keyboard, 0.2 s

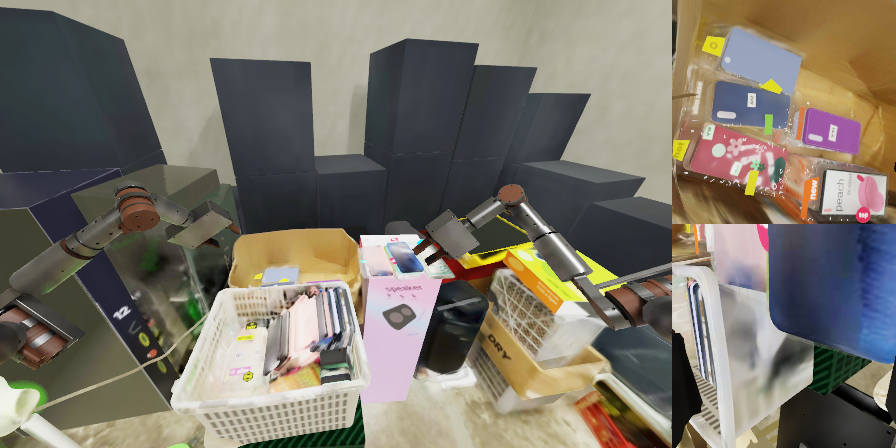R 276 432 578, -69 72 1, 72 68 11, 58. L -352 394 622, 27 75 60, 83 -50 25, 72. Base. Camera 1416, 0 49 87, 100 0 0

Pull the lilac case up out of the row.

R> d8 r5 w1
